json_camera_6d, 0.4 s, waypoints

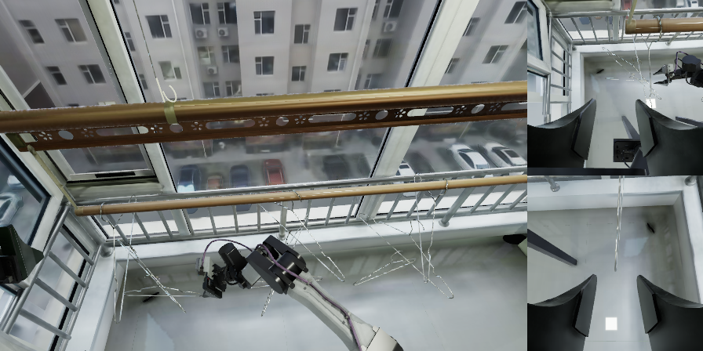R -217 417 1041, -88 39 27, -8 -68 72, 54. L -467 154 540, -3 -22 97, 100 -4 2, 53. Camera 810, -1 -70 -71
{"right": {"position": [-0.217, 0.417, 1.041], "rotation": [-0.467, -0.616, -0.635, -0.081, -0.685, 0.724], "gripper": 0.054}, "left": {"position": [-0.467, 0.154, 0.540], "rotation": [-0.038, -0.973, -0.226, 0.999, -0.044, 0.019], "gripper": 0.053}}

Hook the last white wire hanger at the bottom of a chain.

{"right": {"position": [-0.196, 0.380, 1.013], "rotation": [-0.590, -0.539, -0.600, -0.085, -0.698, 0.711], "gripper": 0.054}, "left": {"position": [-0.467, 0.155, 0.542], "rotation": [-0.045, -0.974, -0.222, 0.999, -0.049, 0.012], "gripper": 0.054}}
